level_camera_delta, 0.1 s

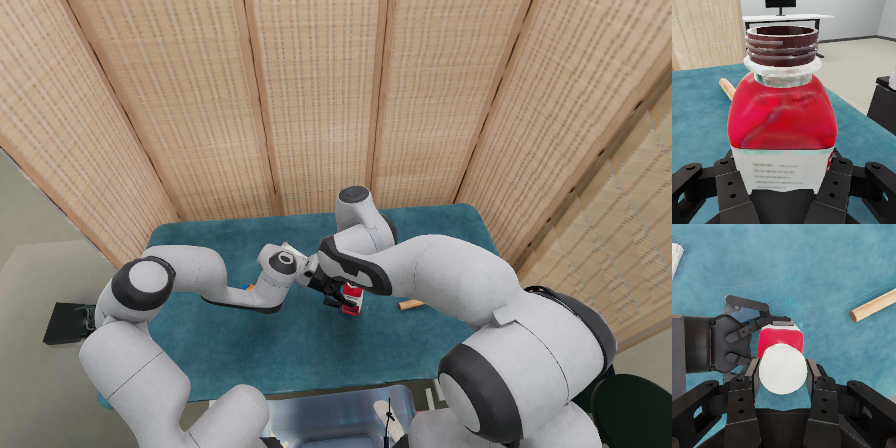R 63 849 539, 6 100 1, 98 -6 -20, 39. L 67 982 532, 90 34 -27, -28 0 -96, 56. Camera 1083, 0 76 65, 100 -1 0

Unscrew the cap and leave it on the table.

R495496497496497504461 L497506501500499501461
